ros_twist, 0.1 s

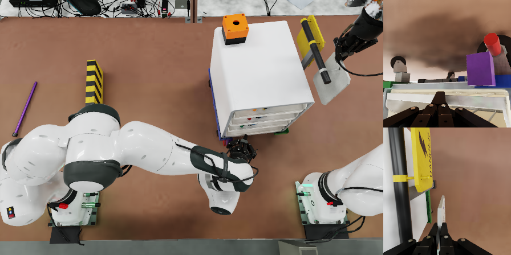R 379 -465 419, -2 0 -100, 8 -100 0, 6. L 206 -205 109, 85 -37 -38, 40 92 0, 0. Camera -98 20 1039, 36 0 -93, -1 -100 -1

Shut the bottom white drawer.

right_twist: {linear: {x: 0.000, y: 0.000, z: 0.000}, angular: {x: 0.00, y: 0.00, z: 0.00}}
right_gripper: {position: 0.000}
left_twist: {linear: {x: 0.000, y: 0.000, z: 0.000}, angular: {x: 0.00, y: 0.00, z: 0.00}}
left_gripper: {position: 0.000}
